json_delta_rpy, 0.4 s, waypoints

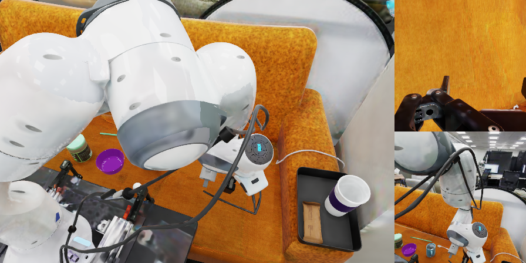R 396 -336 238, 30 19 -94, 95 0 30, 88. Camera -74 -383 1065, 57 20 -79, 33 -94 0

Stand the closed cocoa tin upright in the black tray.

{"arm": {"position": {"x": -2.7, "y": 102.2, "z": -3.0}, "rotation": {"roll": -7.0, "pitch": -1.8, "yaw": 31.0}}}
